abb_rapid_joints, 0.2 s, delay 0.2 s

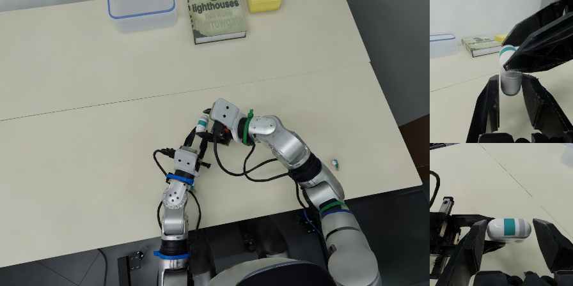R joints -53 -22 21 1 24 54 32, 374 26 128, 45 75 -49, 85 -52 -2, 51. L joints -14 6 -9 -4 -6 8 -19, 362 36 99, 85 -53 -3, -53 -85 -1, 21. Camera 151 52 762, 26 -6 -96, -23 -97 1
T_ROB_R: MoveAbsJ [-52.8,-21.8,21.2,0.8,23.8,54.2,31.6], vmax, fine, tool0;
T_ROB_R: g_MoveTo 50.8;
T_ROB_L: MoveAbsJ [-13.8,6.3,-9.0,-3.8,-5.9,8.4,-18.5], vmax, fine, tool0;
T_ROB_L: g_MoveTo 21.0;

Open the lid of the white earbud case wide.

T_ROB_R: MoveAbsJ [-64.2,-21.3,25.0,6.5,24.6,67.4,32.9], vmax, fine, tool0;
T_ROB_R: g_MoveTo 39.9;
T_ROB_L: MoveAbsJ [-15.2,11.7,-13.1,-0.7,6.4,0.1,-15.5], vmax, fine, tool0;
T_ROB_L: g_MoveTo 0.0;
